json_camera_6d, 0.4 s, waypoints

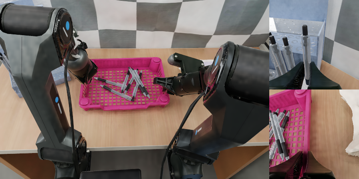R 111 -4 693, -37 11 92, 92 20 34, 7. L -277 -140 712, -63 -40 67, 76 -52 40, 9. Camera 581, 2 -62 -78
{"right": {"position": [0.111, -0.004, 0.693], "rotation": [0.144, -0.975, 0.172, 0.919, 0.196, 0.342], "gripper": 0.007}, "left": {"position": [-0.277, -0.140, 0.712], "rotation": [-0.187, -0.757, -0.626, 0.757, -0.517, 0.399], "gripper": 0.009}}

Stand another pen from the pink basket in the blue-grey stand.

{"right": {"position": [0.111, -0.001, 0.693], "rotation": [0.144, -0.971, 0.189, 0.917, 0.203, 0.344], "gripper": 0.001}, "left": {"position": [-0.277, -0.129, 0.720], "rotation": [-0.189, -0.769, -0.611, 0.761, -0.508, 0.403], "gripper": 0.004}}
